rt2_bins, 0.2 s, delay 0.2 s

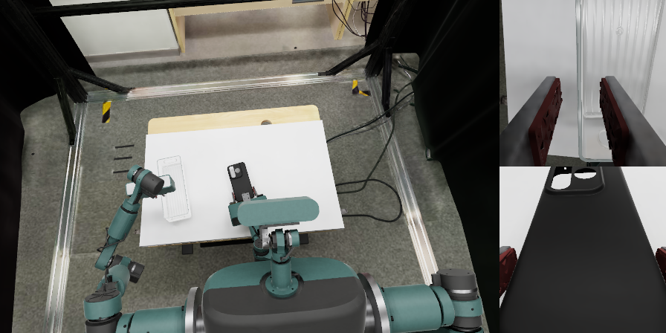R 455 70 36, 85 17 -50, 19 -98 0, 78. L 453 391 109, 9 1 -100, 13 -99 0, 21. Camera 32 56 1288, 39 -1 -92, -8 -100 -2

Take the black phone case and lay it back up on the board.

0 128 128 123 128 128 128 145 128 128 119 128 128 128 192
